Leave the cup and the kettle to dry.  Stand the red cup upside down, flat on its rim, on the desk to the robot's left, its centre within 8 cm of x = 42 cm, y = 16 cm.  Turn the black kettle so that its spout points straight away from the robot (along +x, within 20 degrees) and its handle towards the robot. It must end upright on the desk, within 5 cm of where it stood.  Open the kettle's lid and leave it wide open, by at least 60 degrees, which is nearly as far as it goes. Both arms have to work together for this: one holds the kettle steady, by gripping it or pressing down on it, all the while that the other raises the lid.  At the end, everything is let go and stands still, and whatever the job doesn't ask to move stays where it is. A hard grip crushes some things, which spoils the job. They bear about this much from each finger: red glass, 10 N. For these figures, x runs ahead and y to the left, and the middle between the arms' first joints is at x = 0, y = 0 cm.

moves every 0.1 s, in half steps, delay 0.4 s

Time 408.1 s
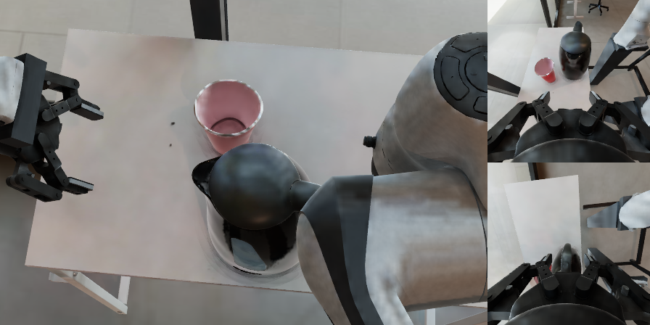C572 R534687300502600503482503402070e554590185 L456705322568573497493502400085e427587230

R485512511494506505500 L549638592494508440500
R489510507496506502500 L555628573495506444500
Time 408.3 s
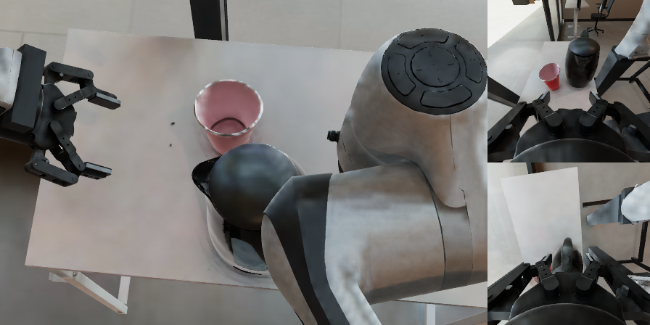C572 R529689302502600503481503402070e553589189 L461712330580559494493500400085e432592250

R489510507496506502500 L553604549498504456500
R489510507496506502500 L551584533501502464500
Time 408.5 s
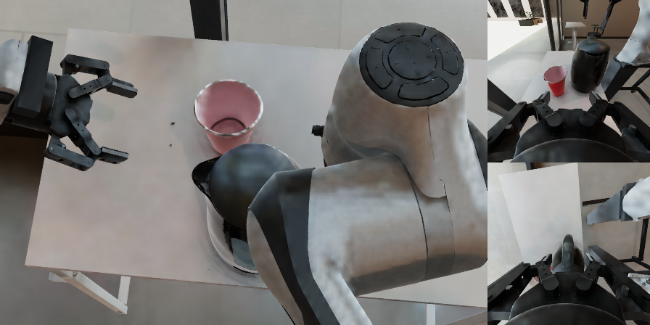C572 R528690303502600502480502402070e553588191 L464722337589546492491500400085e436602268

R489510507496506502500 L538554522502500474500
R489510507496506502500 L530534517502498480500
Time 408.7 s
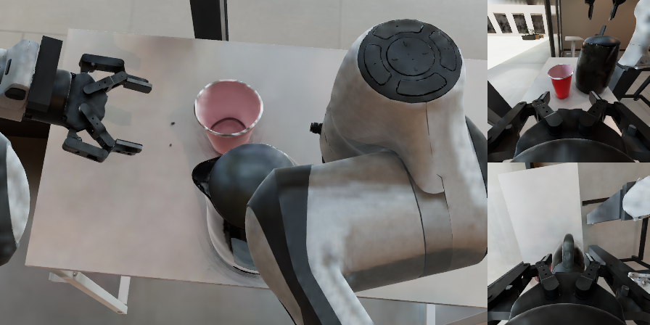C572 R527690303502600502480502402070e553588191 L468731342594533489489498401085e436614282

R488510505496504502500 L515516515503498486500
R488512505496504502500 L505506514503498490500
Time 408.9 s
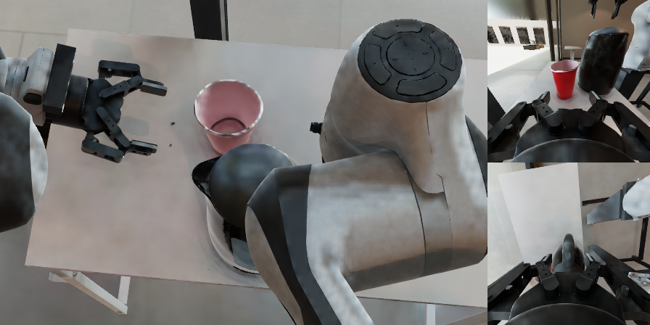C572 R527690303502600502480502402070e553588191 L472739344596524488488498401085e435624289

R488512505496504502500 L501502512503498492500
R488512505496504502500 L499502512503496494500
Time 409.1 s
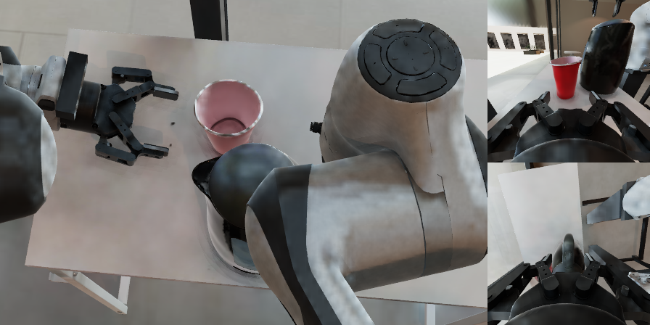C572 R527689303501600502479503402070e553588191 L475743344597520487487498401085e435629292

R488512505496504502500 L499504510503496494500
R490512505496504502500 L501506508503496494500
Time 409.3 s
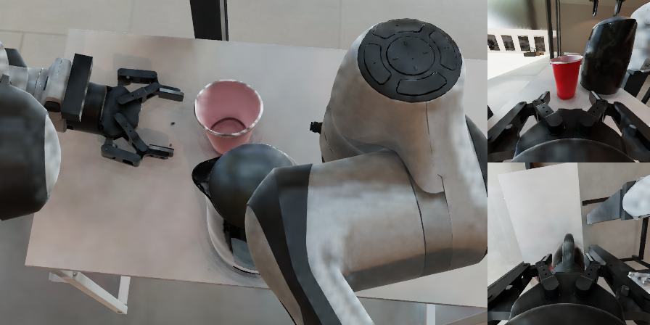C572 R527689303501600502479503402070e553588191 L476743345597519487487498401085e434630293

R490510505496504502500 L501506508503498494500
R491508507 L503506508503498494500
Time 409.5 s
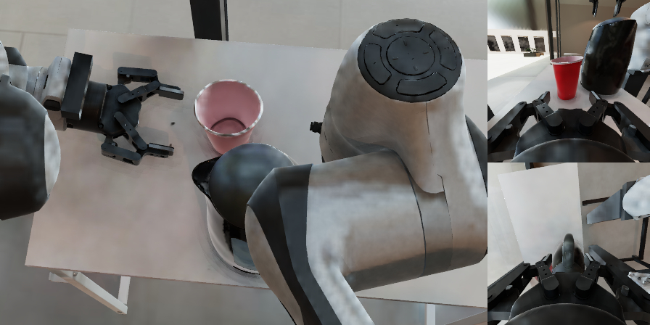C572 R527689303501600502479503402070e553588191 L476743345597519487487498401085e434630293

R492506505 L503506508503498494500
R492504505 L503506506503498494500
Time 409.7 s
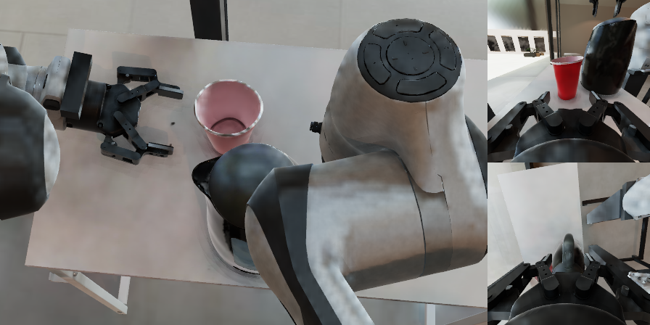C572 R527690303501600502479502402070e553588192 L476743345597519487487498401085e434630293

R492504505 L503506506503498494500
R492502505 L503506506503498494500
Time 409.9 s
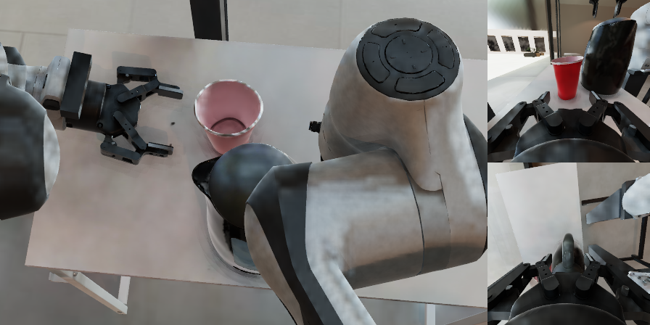C572 R527690303501600501478501402070e553588193 L476743345597519487487499401085e434630293

R494502503 L503506506503498494500
R494504503 L503506506503498494500
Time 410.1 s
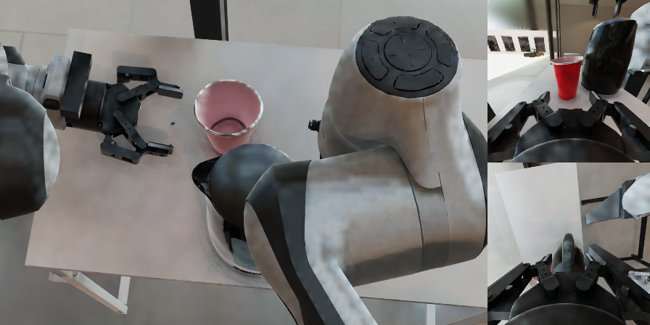C572 R527690304501600501478501402070e553588193 L476743345597519487487499401085e434630293

R494504503 L501506506501496494500
R494504503 L500508504501498494500
R494504503 L498506504
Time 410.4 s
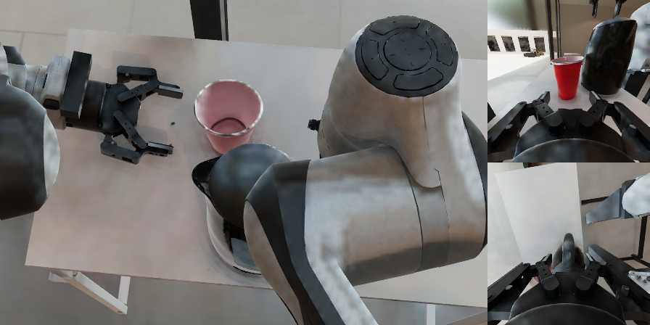C572 R527690304501600501478501402070e553588193 L476743345597519487487499401085e434630293

R494504503 L500504504
R494504503 L500502504
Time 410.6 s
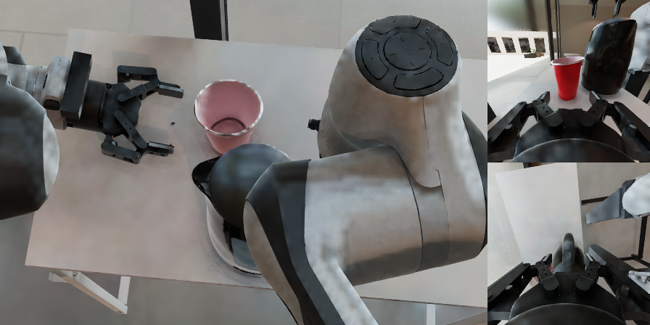C572 R527690304501600501478501402070e553588193 L476743346598517488488500401085e434631293

R496502502
R496502502
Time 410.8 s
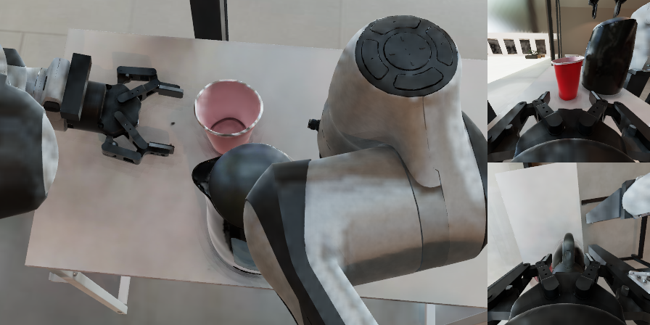C572 R527690304501600501478501402070e553588193 L476743346598516488488500401085e434631294

hold
hold
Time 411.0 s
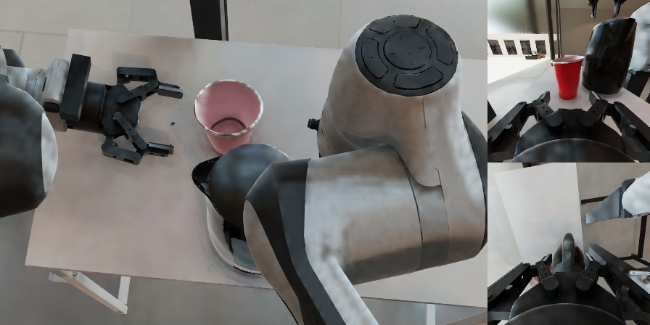C572 R527691304501600501478501403070e553588194 L476743346598516488488500401085e433632294

hold
hold
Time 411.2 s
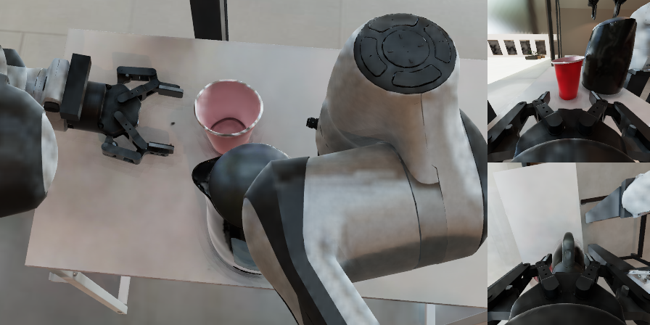C572 R526691304501600500478500403070e553588194 L476743346598516488488501401085e433632294

hold
hold
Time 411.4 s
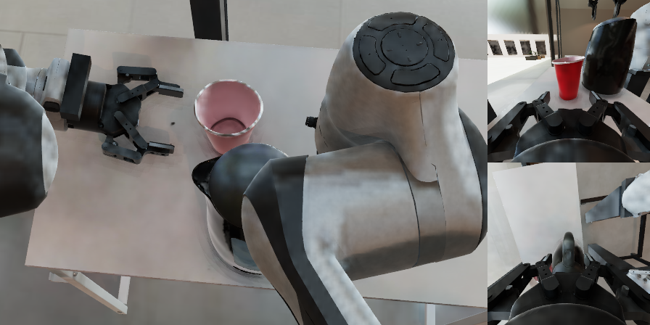C572 R526691304500600500477500403070e553588194 L476743346598516488488501401085e433632294

hold
L510502499
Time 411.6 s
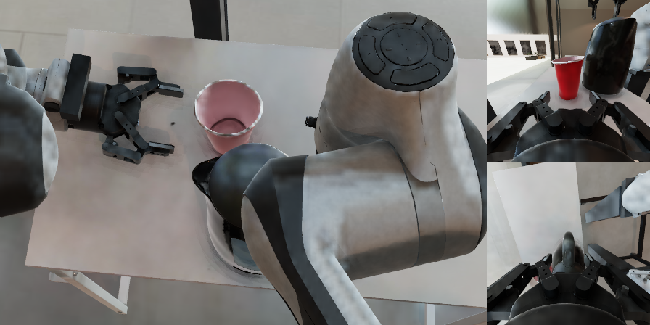C572 R526691304500600500478500403070e553588195 L476743346598515488488501401085e433632294

L520504498
L542510496
L560516494
L573522491
L579524488499500506500
L577522485499500508500
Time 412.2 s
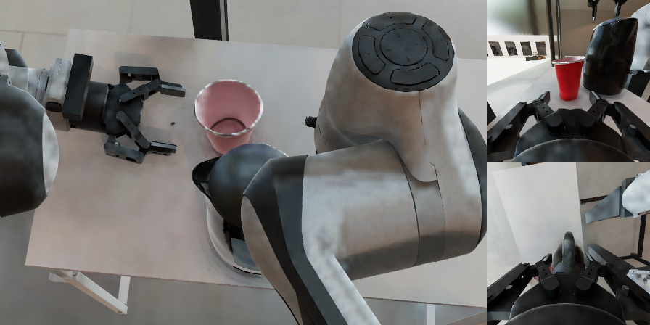C572 R526691304500600500478500403070e553588195 L478743346598514488488501401085e434632294

L571518483499500508500
L551514483499500508500
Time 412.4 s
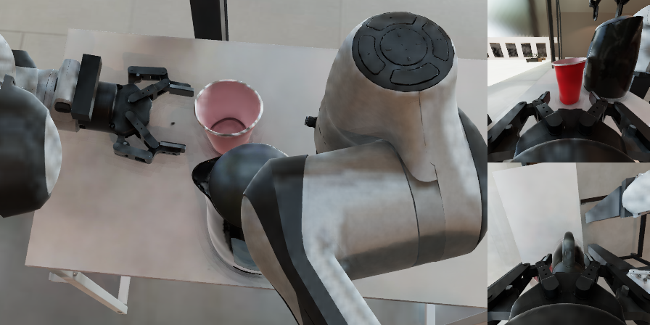C572 R526691304500600500478500403070e553588195 L484744346599512488488501401085e435633295

L535512485499498508500
L517510486499498508500
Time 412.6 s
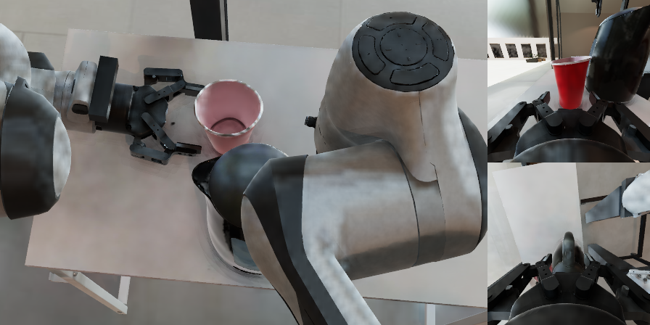C572 R526691304500600500478500403070e553588195 L489745346599512488488501401085e437634295

L505508487499496508500
L501508488499498508500
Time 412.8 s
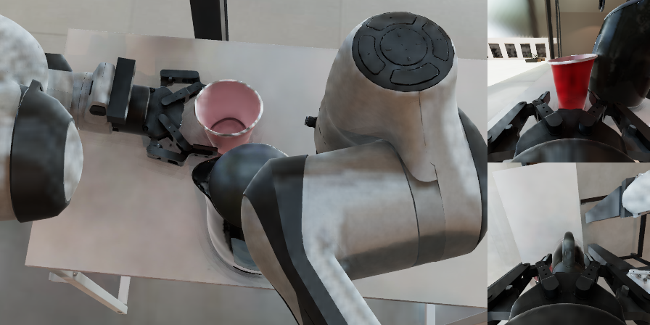C572 R526691304500600500478500403070e553588195 L495746346598512487487501401085e439634295

L501508488499498508500
L501506488499498508500
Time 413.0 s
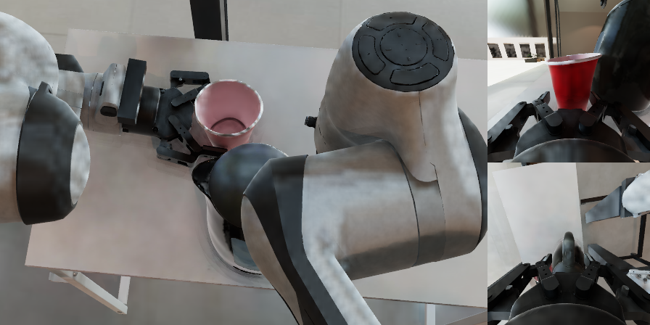C572 R526691304500600500478500403070e553588195 L496746345598513487487501401085e440634295

L501506488499498508500
L501506488499498508500
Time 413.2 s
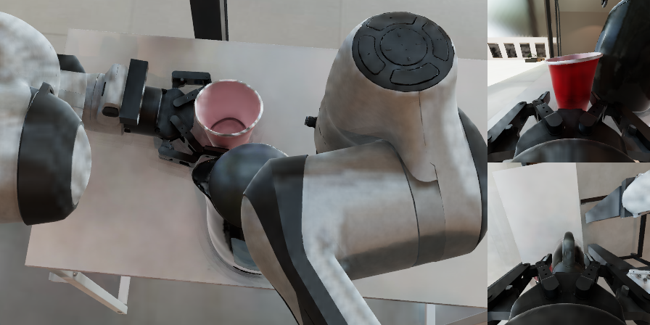C572 R526691304500600500478500403070e553588195 L496746346598513488487501401085e440634295

L501506488499498506500
L501506488499498506492
L501504488499498506492
L501502490501498506493
L503500490
L503500490
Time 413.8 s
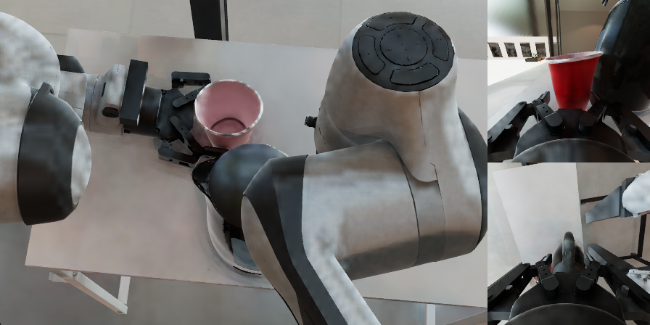C572 R526691304500600500478500403070e553588195 L496747345598513488488501401084e440634295

L503500490
L503498490
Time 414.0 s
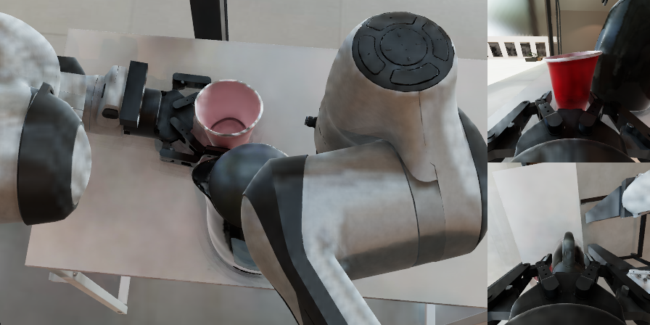C572 R526691304500600500478500403070e553588195 L496747345598513488488500401077e440634295

L503498490
L503498490
L503498490
L503498490
L503496492
R500506500 L501472494
R498512500 L500450496
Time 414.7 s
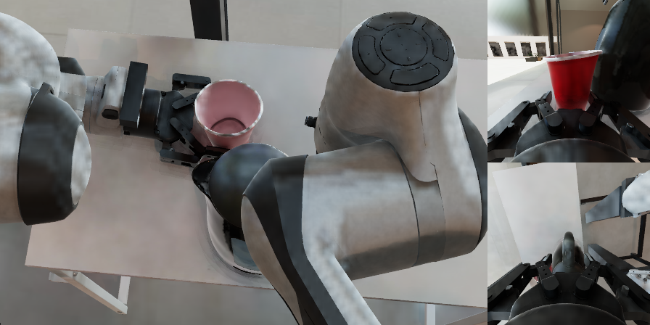C572 R526691304500600500478500403070e553588195 L496747345598514488488500401077e440634295

R494532501 L481416492484500504500
R492552501 L464390485470500505500
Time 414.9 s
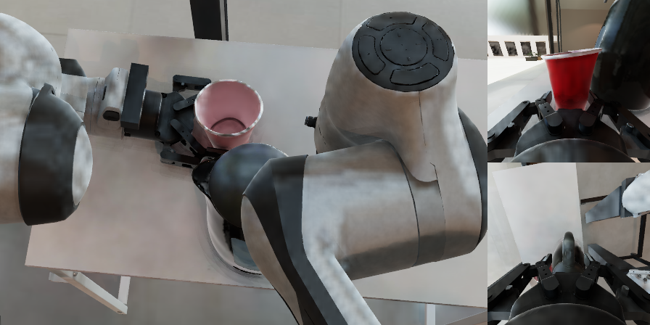C572 R526691304500600500478500403070e553588195 L496748344598515488488500401077e441633294

R492570499 L429388469434500508500
R492582499 L397396448407502511500
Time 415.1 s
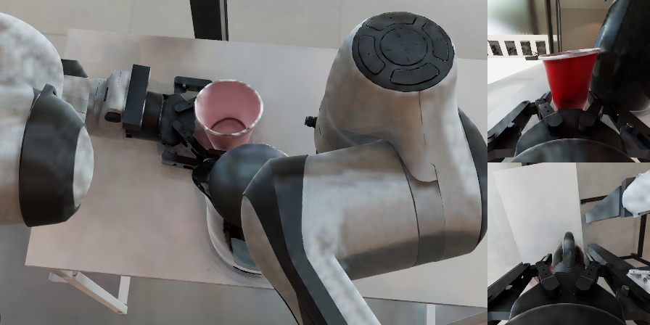C572 R526691304500600501478501403070e553588195 L497746344598515488488501401077e441632293

R492582501 L392420442387502511500
R494578503 L398444445376500508500
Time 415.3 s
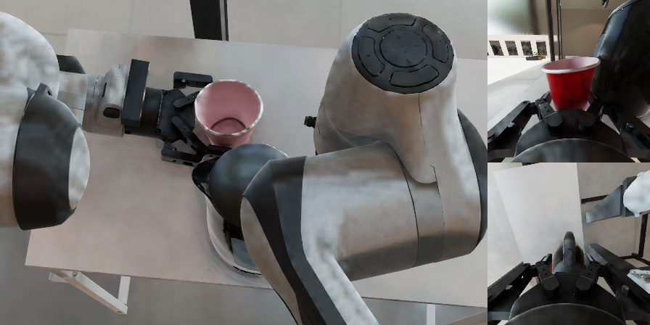C572 R526692305500600502477502403070e553588195 L496741345598515490490496401077e440627291

R494564503 L417464452372498506500
R496552504 L432476456370500504500
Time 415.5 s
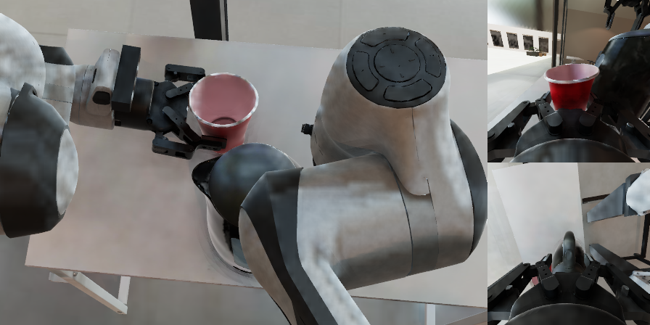C572 R525696304501600503477503403070e552587196 L491733343598515487491476403077e438622288

R496538504 L438482458370500504500
R496528502 L438486460368502505500
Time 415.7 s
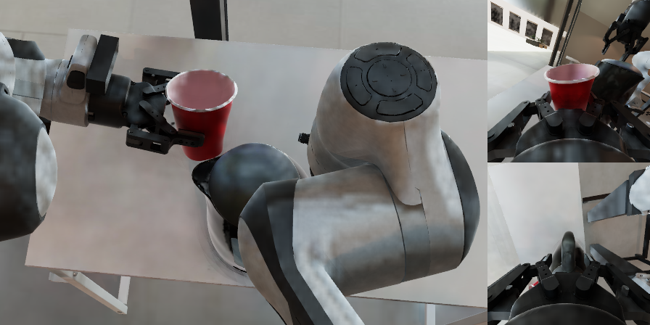C572 R525701304501600503477503403070e552587198 L483727340598513485494448415077e435619286

R498522502 L436490460368504505500
R498520502 L432492460368504503500
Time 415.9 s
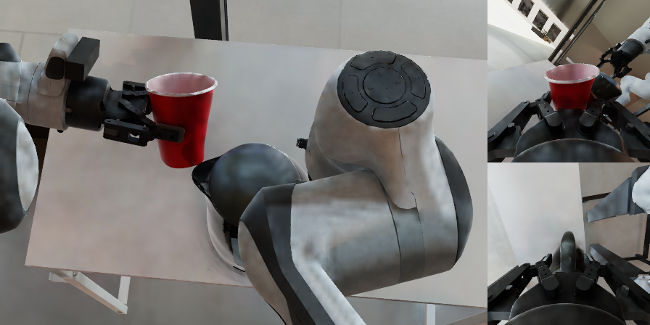C572 R525704304500600502477502403070e552587201 L478725338598509485497423436077e433619286

R498520502 L430498460368508503500
R498520502 L428502459366510503500
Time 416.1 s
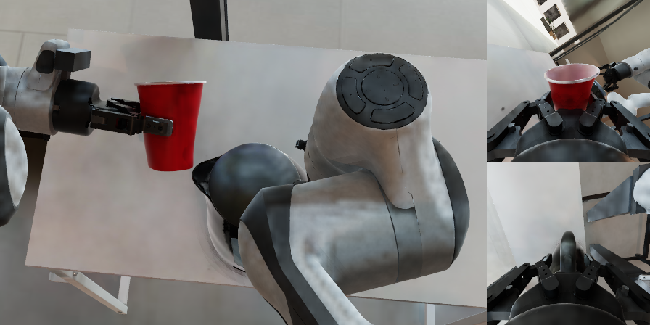C572 R525705304500600502477502403070e552587202 L475723336599505485499406465077e431619286

R498520502 L426504459366514503500
R498518502 L426506459365516501500
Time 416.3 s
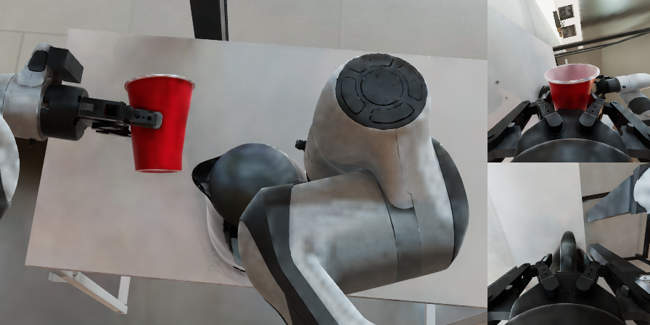C572 R525705304500600502477502403070e552587202 L471722335599500486500400498077e429620287

R500514502 L426508461367516501500
R502508502 L424508463367518501500
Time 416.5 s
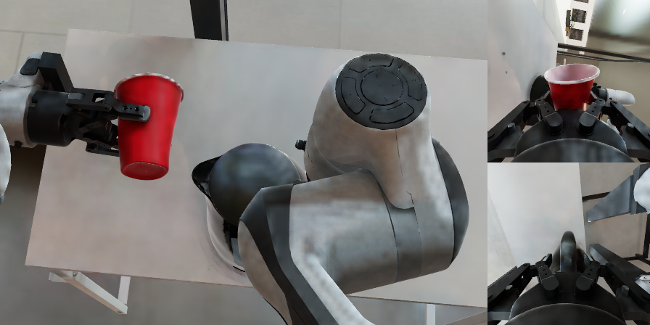C572 R525705304500600502477502403070e552587202 L467721333599496487500405531077e427621287

R502502504 L435526468377516500500
R502500504 L445540471389516498500
